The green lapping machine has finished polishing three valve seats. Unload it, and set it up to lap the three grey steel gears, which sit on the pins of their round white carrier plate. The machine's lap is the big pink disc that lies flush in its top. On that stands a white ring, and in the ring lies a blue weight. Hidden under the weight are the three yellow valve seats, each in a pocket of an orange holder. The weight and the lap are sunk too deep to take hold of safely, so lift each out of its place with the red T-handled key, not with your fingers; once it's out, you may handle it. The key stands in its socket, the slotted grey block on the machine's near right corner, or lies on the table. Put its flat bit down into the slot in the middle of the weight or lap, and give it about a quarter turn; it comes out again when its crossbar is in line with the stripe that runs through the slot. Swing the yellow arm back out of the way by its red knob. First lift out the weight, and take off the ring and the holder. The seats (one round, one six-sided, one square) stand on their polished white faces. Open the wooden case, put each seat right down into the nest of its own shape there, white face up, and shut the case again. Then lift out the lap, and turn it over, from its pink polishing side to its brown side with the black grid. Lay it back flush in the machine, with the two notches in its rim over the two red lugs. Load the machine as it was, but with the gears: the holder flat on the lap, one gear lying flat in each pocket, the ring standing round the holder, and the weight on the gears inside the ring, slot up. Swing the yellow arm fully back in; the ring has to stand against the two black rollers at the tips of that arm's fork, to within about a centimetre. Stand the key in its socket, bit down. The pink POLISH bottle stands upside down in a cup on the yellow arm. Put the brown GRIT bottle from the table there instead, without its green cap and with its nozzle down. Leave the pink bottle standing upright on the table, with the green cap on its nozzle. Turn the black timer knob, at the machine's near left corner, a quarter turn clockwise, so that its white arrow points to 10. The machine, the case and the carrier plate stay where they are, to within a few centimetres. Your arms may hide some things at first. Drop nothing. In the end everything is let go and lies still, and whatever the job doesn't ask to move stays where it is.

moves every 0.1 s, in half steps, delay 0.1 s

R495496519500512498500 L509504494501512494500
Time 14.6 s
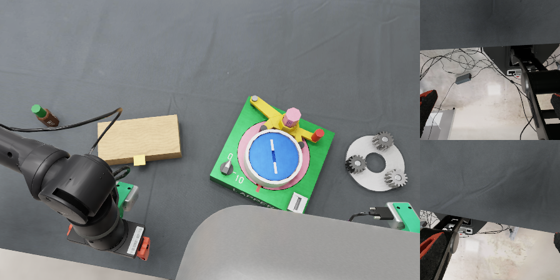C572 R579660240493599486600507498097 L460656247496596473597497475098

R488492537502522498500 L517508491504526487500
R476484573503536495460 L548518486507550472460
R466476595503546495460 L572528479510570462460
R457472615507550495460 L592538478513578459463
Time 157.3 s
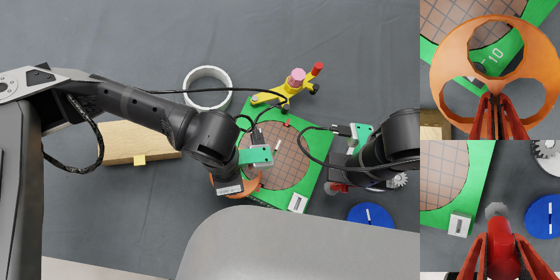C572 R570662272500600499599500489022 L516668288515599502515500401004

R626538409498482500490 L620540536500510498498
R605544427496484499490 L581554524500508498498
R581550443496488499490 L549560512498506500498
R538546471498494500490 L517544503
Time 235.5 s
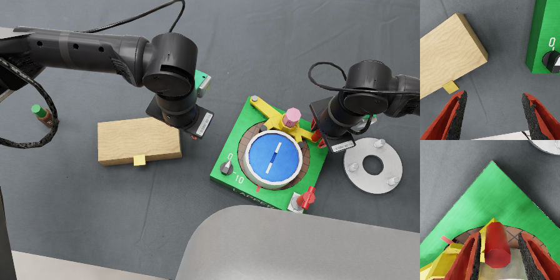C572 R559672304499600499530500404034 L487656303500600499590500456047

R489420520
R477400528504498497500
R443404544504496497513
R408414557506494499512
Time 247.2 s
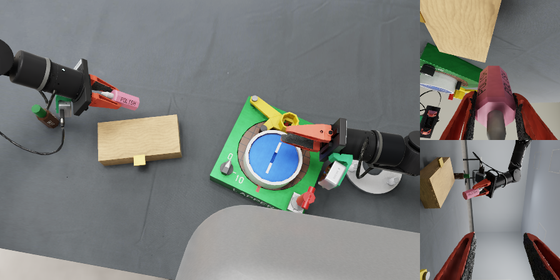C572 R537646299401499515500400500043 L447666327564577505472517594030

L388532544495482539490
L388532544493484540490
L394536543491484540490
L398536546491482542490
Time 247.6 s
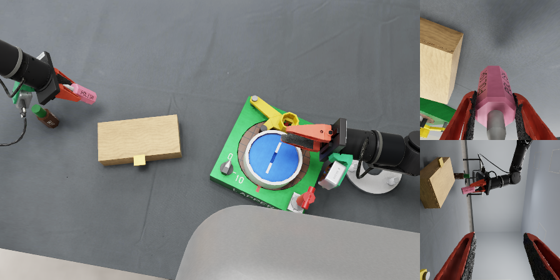C572 R537646299401499515500400500043 L418675336533594506454511588030

L404542541492484546490
L405546539490482548490
L437548525492486538490
L466546514495490527490
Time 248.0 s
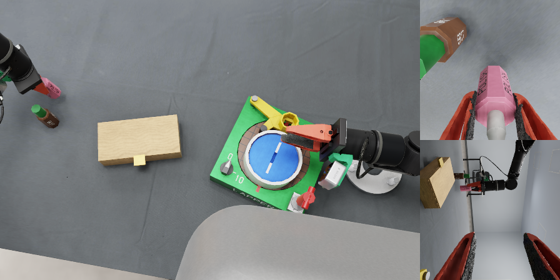C572 R537646299401499515500400500043 L400681343505600504442499582030

L490540502494496513490
L500528502
L504516501
L505512503
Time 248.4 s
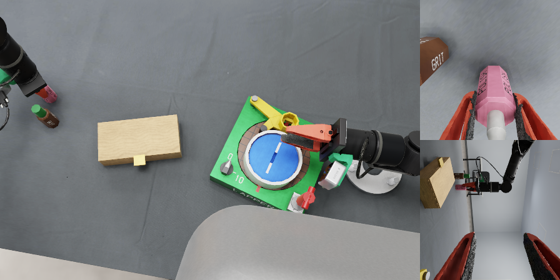C572 R537646299401499515500400500043 L399687342499600500440499580030

L505506503502500500516
L505504505502500498516
L502502502500502500511
L504502501
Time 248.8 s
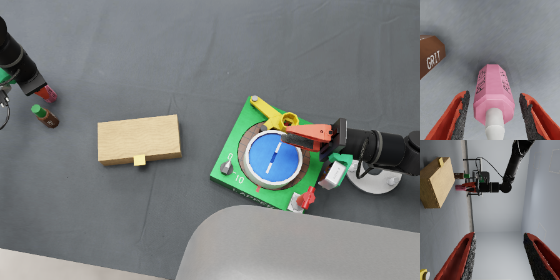C572 R537646299401499515500400500043 L399687343499600501440499580044

L506502501
L507502503
hold
hold
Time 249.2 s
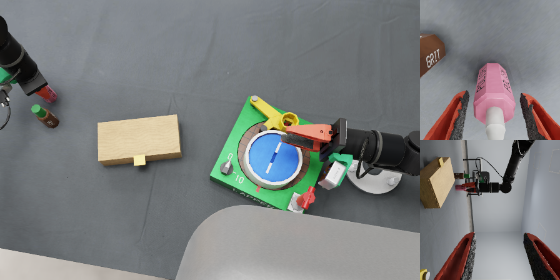C572 R537646299401499515500400500043 L400688343499600501440499580044

hold
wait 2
L498484500
L496468503
L496440503
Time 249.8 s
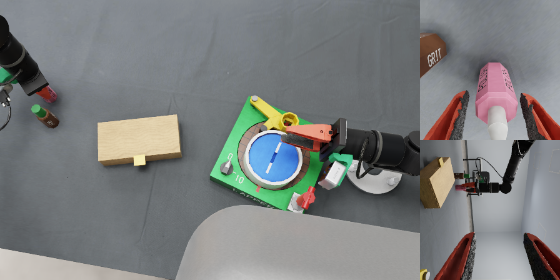C572 R537646299401499515500400500043 L400687342499600499441500581044

L496414503
L490410488504516497492
L487420470502534498492
L491440435500558498495
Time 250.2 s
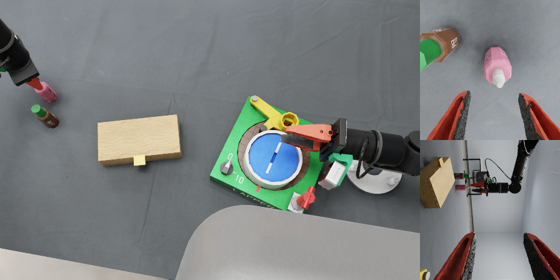C572 R537646299401499515500400500043 L401672341499600500453499588037

L500454409500576498500
L503486414500572500500
L501510433500562500500
L500520467500536500500
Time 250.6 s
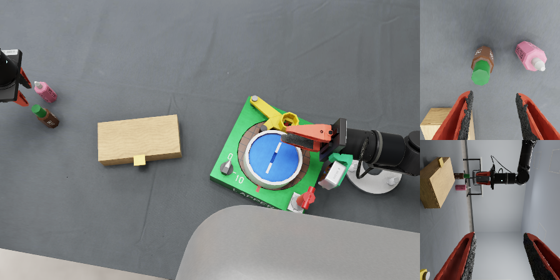C572 R537646299401499515500400500043 L403667326500600501504499600036

L501522492500510500500
L499514504
L498508502
hold
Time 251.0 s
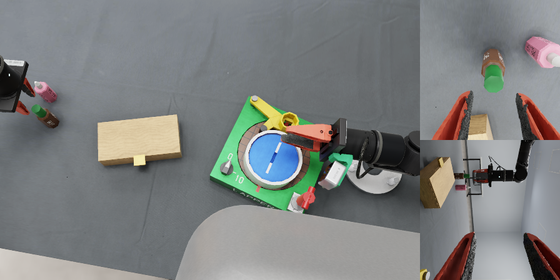C572 R537646299401499515500400500043 L403670325500600500509500600036

hold
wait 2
L498514498500508500500
L495530497500516500500
L497540494498512500500
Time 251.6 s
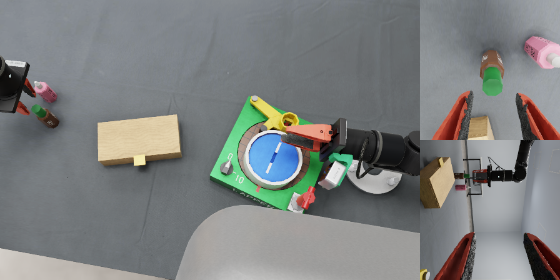C572 R537646299401499515500400500043 L402673325500600501515499599036

L498542498500508500500
L500530502
L502520500
L500508502500500500472
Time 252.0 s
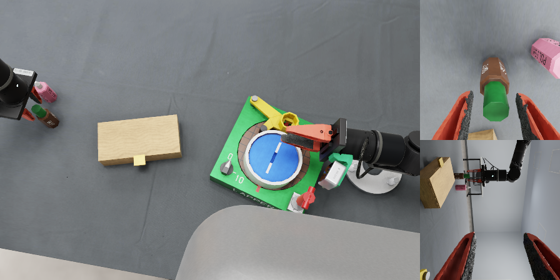C572 R537646299401499515500400500043 L402679325500600501518499598036

L500504500498500498472
L500500500500500500485
L500500500500498500490
L500500500500500500490
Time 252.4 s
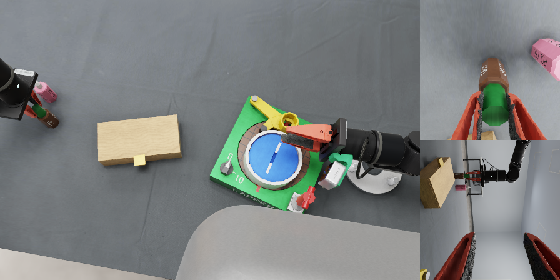C572 R537646299401499515500400500043 L402680325500600501519499598019

L500500500500500500490
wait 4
L500490500
L500480500
L498468500
L498458502
L496450511
L493448516
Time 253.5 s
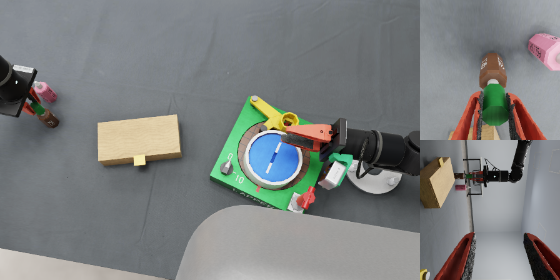C572 R537646299401499515500400500043 L403674325500600500520500598019

L495452552500496500490
L494456584
L497488590502496500490
L502518579
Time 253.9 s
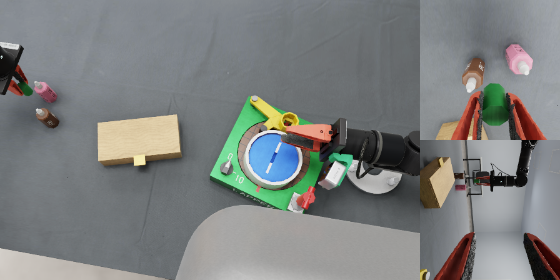C572 R537646299401499515500400500043 L400666338500600501517500599019

L493528540
L495530507
L499518496
L500508500
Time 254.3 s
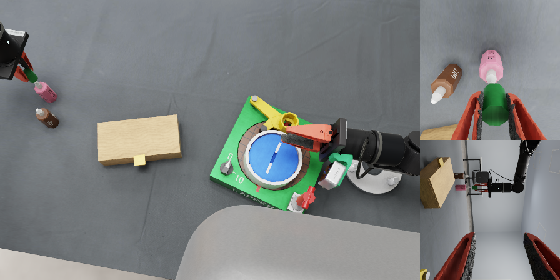C572 R537646299401499515500400500043 L399671342500600500516500599019

hold
hold
hold
hold
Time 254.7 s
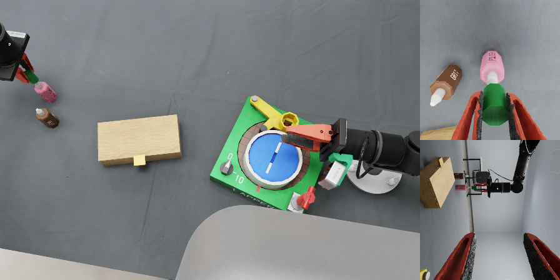C572 R537646299401499515500400500043 L399672343500600500516500599019

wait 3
L498510498
L495518497
L497518494
L497514496
L498508500
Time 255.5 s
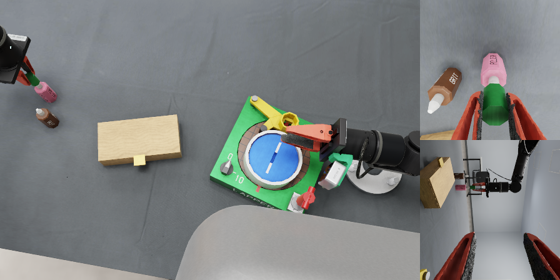C572 R537646299401499515500400500043 L398674342500600500516500599019

L500506500
hold
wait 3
L498504500
L498506500
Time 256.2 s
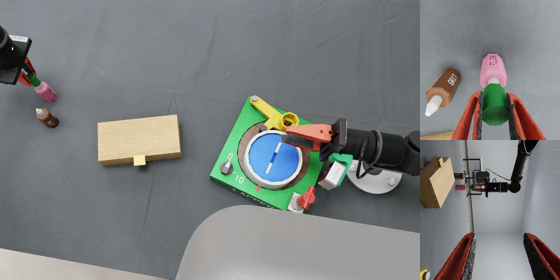C572 R537646299401499515500400500043 L398675342500600500516500599019

L498506498
L500508498
L500508500
L500510500
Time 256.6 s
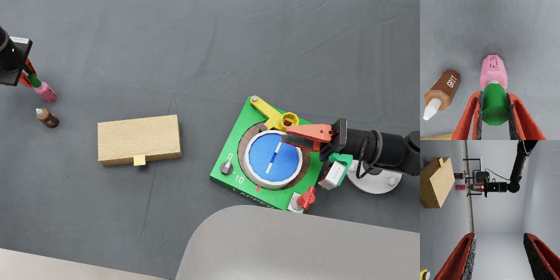C572 R537646299401499515500400500043 L398676342500600500516500599019

L500506500
hold
hold
hold
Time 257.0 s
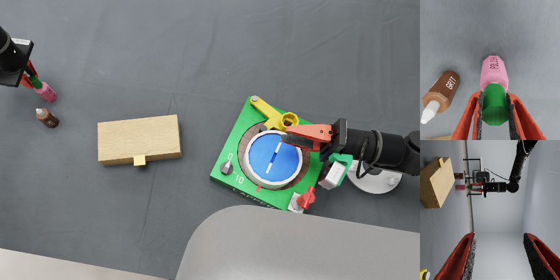C572 R537646299401499515500400500043 L398677342500600500516500599019

L498504500
L498506500
L500508500
L500508500
L500508500
L500506500
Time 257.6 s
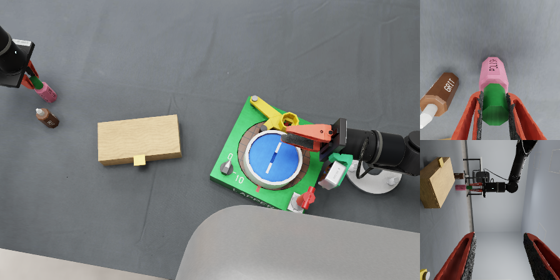C572 R537646299401499515500400500043 L398679342500600500516500599019

L500504500500498500518
L500502500500498502518
L500502498500500502512
hold
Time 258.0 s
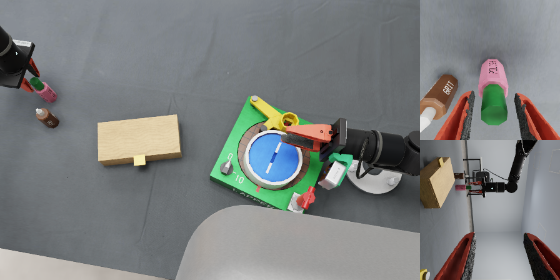C572 R537646299401499515500400500043 L398679342499600501516499599035

hold
hold
hold
hold
hold
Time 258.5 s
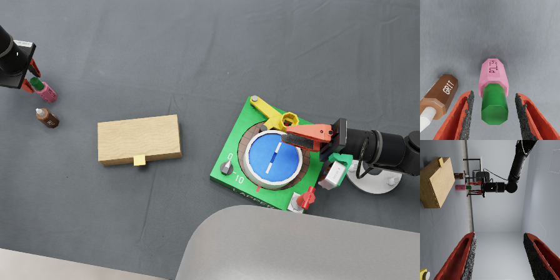C572 R537646299401499515500400500043 L398679342500600501516500599035

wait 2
L498484500
L498468502
L495448493
L489432486
L493448446502502498511
